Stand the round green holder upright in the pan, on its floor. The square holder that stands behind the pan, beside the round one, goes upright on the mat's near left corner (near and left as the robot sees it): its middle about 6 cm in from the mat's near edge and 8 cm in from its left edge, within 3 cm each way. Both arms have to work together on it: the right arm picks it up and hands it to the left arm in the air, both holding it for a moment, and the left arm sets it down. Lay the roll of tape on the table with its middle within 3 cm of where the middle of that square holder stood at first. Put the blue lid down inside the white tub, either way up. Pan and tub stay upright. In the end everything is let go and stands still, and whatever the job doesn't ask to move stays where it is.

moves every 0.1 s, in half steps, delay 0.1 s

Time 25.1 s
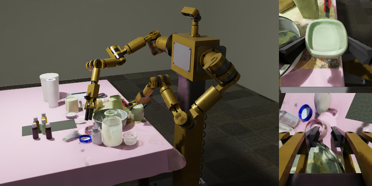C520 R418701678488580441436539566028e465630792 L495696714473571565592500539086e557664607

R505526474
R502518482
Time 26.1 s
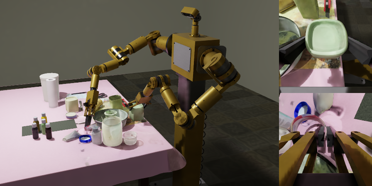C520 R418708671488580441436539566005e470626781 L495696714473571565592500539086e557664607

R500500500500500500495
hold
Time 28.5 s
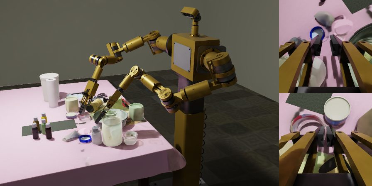C520 R399708722462586466436502577007e458632818 L434692654440576476498528596019e537639629

R499498497500500500515 L481516489496490501500
hold
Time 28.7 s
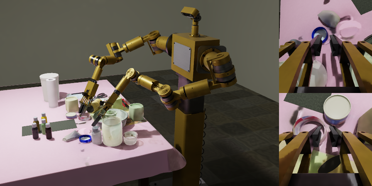C520 R399709722463587467436502577021e458632817 L431695651441576471492530595019e536636634

R508480507 L501498504
R516460514
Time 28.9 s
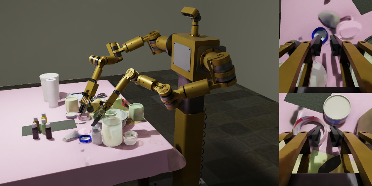C520 R399708722463587467436502577022e458631817 L431696651441575471492530595019e536636635

R520436522 Le491488488
R526418528 Le490484486
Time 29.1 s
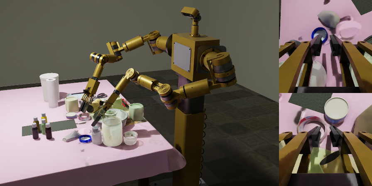C520 R403701725463587467436502577022e456628820 L431696653441576471492530595019e536635634

R526410528499500502540 L496494492
R526408528499500502540
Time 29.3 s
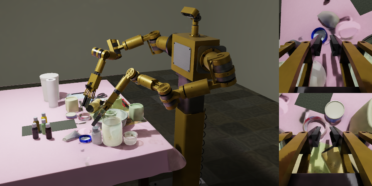C520 R406692728463587467436502577035e455624823 L431695652441575471491530595019e535634634

R523410525499500502534 L501504503
R520414522499500502515
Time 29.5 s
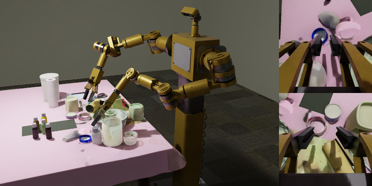C520 R409686730463587468436502577059e454621825 L431695652441575471492530595019e535634634

R512436515499500502505e495480507 Le492486487
R505456508e497490501 Le492484487
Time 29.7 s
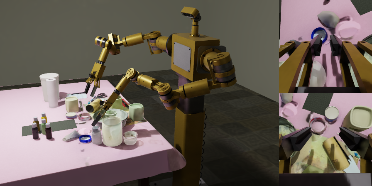C520 R411675733463587467436502577068e453618826 L431696653441576471492530595019e535633633

R505480504 L496496492
R499494502 L500500500
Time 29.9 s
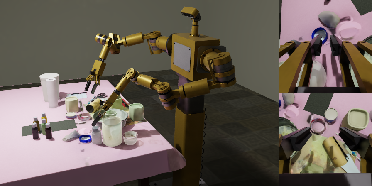C520 R412674733463587468436501577068e453617826 L431695652441575470491531595019e534633632

L503502503
hold
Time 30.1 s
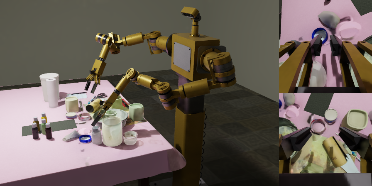C520 R412673733462587467436501577068e453617827 L431695652441575470491531595019e534633632

hold
hold
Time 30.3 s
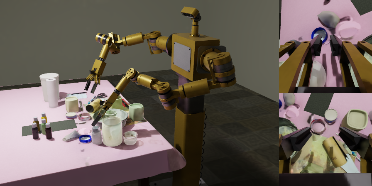C520 R412673733462587467436501577068e453617827 L431695652441575470491531595019e534632632

hold
hold
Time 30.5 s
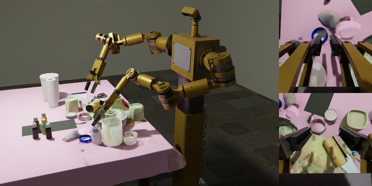C520 R412673733462587467436501577068e453617827 L431695652441575470491531595019e534632632

L482518491506496502500
L465536485509494505500
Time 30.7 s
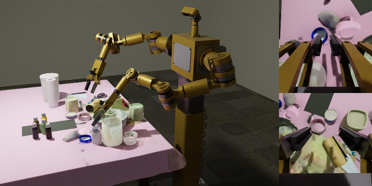C520 R412673733462587467436501577068e453617827 L429696652440575472490528595019e534632632

L461544479507494505500
L461550479505496504500
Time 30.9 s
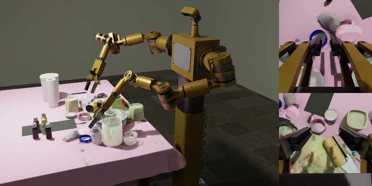C520 R412673733462587467436501577068e453617827 L425699650439574472488526596019e535633633

L471540485
L481530489e502486530
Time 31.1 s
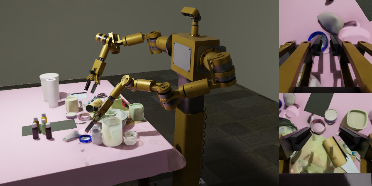C520 R412673733462587467436501577068e453617827 L421704648438574473486524596019e535633635

L487520495e500484530
L488510491
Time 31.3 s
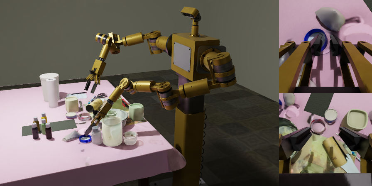C520 R412673733462587467436501577068e453617827 L419708646439574473486524596019e536633638

L492508497500500500481
L496504501500500500481
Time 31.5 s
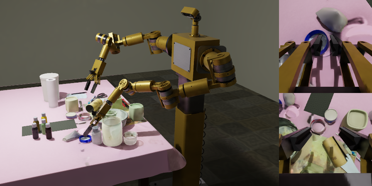C520 R412673733462587467436501577068e453617827 L418709646439574473486524596014e536632640

L497502501500500500492e501490515
hold
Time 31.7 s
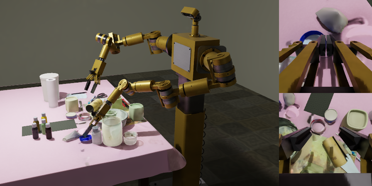C520 R412673733462587467436501577068e453617827 L418709646439574473486524596002e536632641

L500496500
L502494501
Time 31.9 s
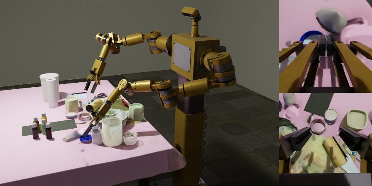C520 R412673733462587467436501577068e453617827 L418709647439574473487524596002e536632641

L501476503
L499462497e484472475
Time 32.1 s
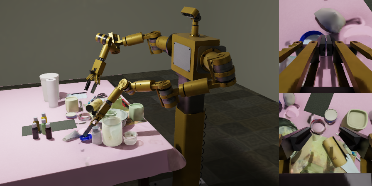C520 R412673733462587467436501577068e453617827 L418708647439575473487524596002e536631640

L497446497e480462472
L495430492
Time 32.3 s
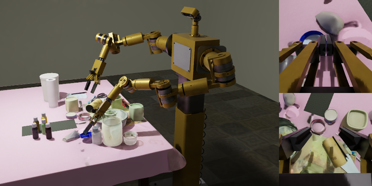C520 R412673733462587467436501577068e453617827 L418704648439575474487523596002e534629637

L494446498e488466487
L496466501
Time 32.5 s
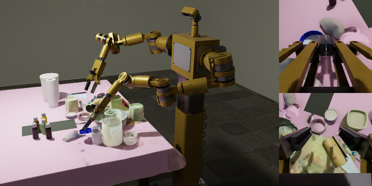C520 R412673733462587467436501577068e453617827 L418696647439574474487523596002e532625634

L497482497
L499496497
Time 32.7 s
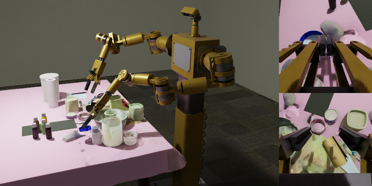C520 R412673733462587467436501577068e453617827 L418695647439574473487524596002e531624633

hold
hold
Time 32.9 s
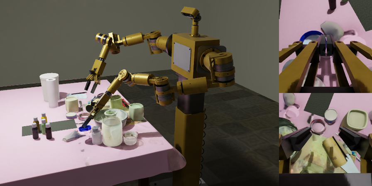C520 R412673733462587467436501577068e453617827 L417694647439574473487524596002e531623633

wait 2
L500470500
L500440500
L509410499506498496499
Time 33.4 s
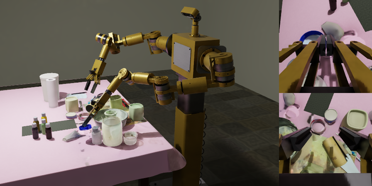C520 R412673733462587467436501577068e453617827 L418689647439574473487524596002e530620632

L522394499514498490499
L534388495523496485499
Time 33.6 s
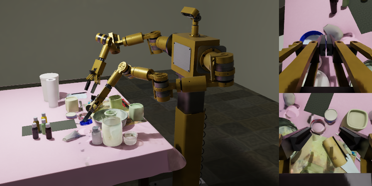C520 R412673733462587467436501577068e453617827 L421679647443579476487520597002e529613629

L548394490528494480499
L564410489539494476499e495418439
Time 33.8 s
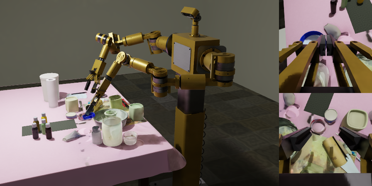C520 R412673733462587467436501577068e453617827 L426671646449584481487514598002e528607625

L575430487545494469499e500428434
L561454479537492473499
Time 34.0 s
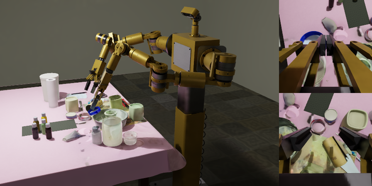C520 R412673733462587467436501577068e453617827 L436662646462592498486496599002e527598617

L549480488529492479499
L564498489535494474499
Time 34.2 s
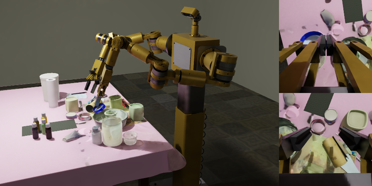C520 R412673733462587467436501577068e453617827 L440659645468594505483489598002e528595614

L577506487541494470499
L563514484535492474499
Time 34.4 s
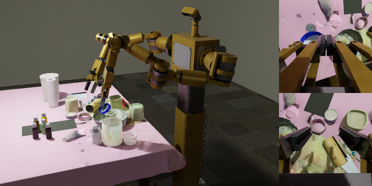C520 R412673733462587467436501577068e453617827 L449660644478596518480477595002e528595609

L549522488529494479499
L526516492515496488499
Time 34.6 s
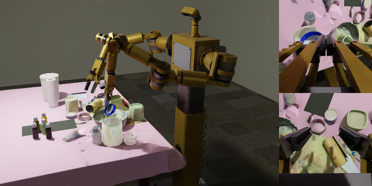C520 R412673733462587467436501577068e453617827 L455661643486595530475468591002e529597603

L504506495
hold
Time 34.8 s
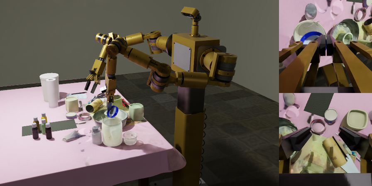C520 R412673733462587467436501577068e453617827 L457663641489594533472465589002e529598601

hold
hold
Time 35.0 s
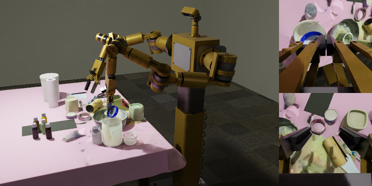C520 R412673733462587467436501577068e453617827 L457663642489594533472465589002e529599601

L503522499499502502499
L503544497
L504562495
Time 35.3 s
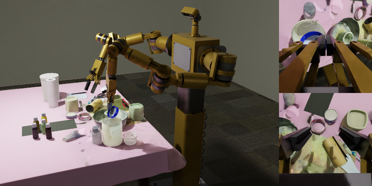C520 R412673733462587467436501577068e453617827 L457667642489594533474465590002e529602599

L503570497
L503572499
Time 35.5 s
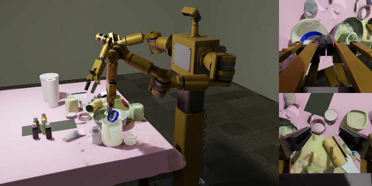C520 R412673733462587467436501577068e453617827 L457674642488594533474465590002e530607598

L503572499
L504572499
